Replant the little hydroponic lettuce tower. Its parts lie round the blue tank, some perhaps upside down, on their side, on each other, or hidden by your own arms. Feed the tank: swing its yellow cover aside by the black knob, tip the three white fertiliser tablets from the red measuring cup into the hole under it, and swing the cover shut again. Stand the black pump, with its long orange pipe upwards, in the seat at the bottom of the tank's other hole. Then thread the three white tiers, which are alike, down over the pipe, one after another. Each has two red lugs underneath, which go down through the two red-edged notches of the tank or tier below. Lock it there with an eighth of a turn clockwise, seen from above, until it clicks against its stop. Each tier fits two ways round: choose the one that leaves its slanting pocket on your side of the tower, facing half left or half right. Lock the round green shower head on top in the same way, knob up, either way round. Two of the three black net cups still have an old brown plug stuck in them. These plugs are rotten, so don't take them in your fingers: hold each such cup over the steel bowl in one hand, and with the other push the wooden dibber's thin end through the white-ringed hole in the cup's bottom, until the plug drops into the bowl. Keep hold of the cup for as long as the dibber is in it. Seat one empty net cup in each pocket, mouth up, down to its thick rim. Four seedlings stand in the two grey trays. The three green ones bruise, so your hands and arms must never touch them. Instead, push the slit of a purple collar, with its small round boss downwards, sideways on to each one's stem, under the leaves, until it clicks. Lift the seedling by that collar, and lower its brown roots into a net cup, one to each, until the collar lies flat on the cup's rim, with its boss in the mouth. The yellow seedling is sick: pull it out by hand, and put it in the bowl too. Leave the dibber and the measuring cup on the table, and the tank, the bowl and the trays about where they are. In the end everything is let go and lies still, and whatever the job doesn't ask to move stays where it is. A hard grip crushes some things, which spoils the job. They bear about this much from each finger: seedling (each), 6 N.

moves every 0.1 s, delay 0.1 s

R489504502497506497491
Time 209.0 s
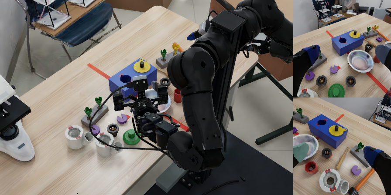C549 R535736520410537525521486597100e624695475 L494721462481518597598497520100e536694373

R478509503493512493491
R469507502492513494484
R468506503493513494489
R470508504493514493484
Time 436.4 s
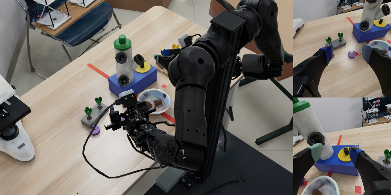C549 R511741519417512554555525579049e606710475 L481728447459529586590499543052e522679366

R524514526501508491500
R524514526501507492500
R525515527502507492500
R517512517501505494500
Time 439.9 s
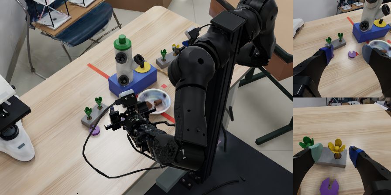C549 R533765559440533572576498565049e599711489 L481728447459529586590499543052e522679366

R496505505
R497505504
R497504504
R496504504
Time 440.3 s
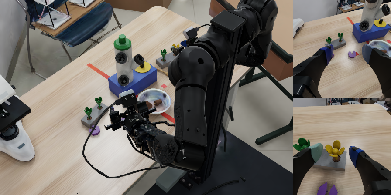C549 R532767561440533572576498565049e596711491 L481728447459529586590499543052e522679366

R496503503
R498502502500499500491
R500501501500499500491
R501500501500500499494
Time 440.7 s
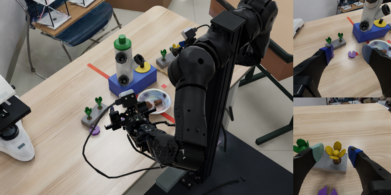C549 R531768562439533572576498565043e594712491 L481728447459529586590499543052e522679366

hold
hold
hold
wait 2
R500500500500500500495
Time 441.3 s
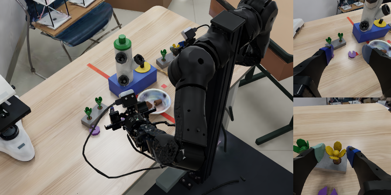C549 R531768562439533572576498565039e594712491 L481728447459529586590499543052e522679366

R500500500500500500495
hold
hold
hold
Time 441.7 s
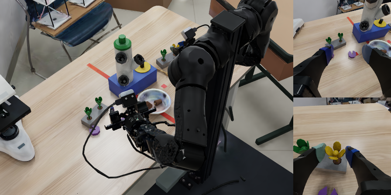C549 R530767562439533572576498565036e595712491 L481728447459529586590499543052e522679366

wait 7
R502493501
R503487502
R502481502
R501479501
R497475491497500500500
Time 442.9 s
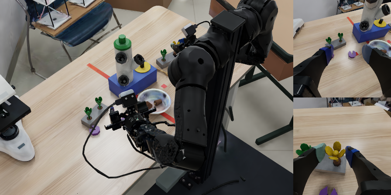C549 R531763562439534572576498565036e598711491 L481728447459529586590499543052e522679366

R493473481493498500500
R487481471491496500500
R485491467489496500500
R485499464488495500500
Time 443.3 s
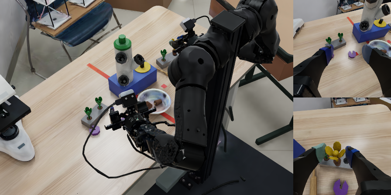C549 R528756554438542566574503567036e603709489 L481728447459529586590499543052e522679366

R490499477493497500500
R490500476492497500500
R488500470489496499500
R485499464487495499500
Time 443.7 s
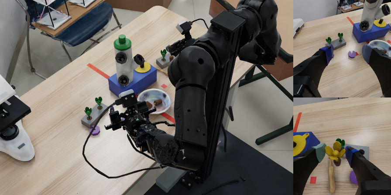C549 R524756543436551557571511570036e604709488 L481728447459529586590499543052e522679366

R485497465487496500500
R484497464487496500500
R484497466488496500500
R484497466488495500500
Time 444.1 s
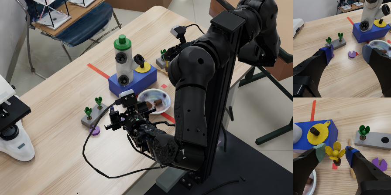C549 R518756528434562543567522570036e604710486 L481728447459529586590499543052e522679366

R484497466488496500500
R484497466488496500500
R484497465488495500500
R484496465488495499500
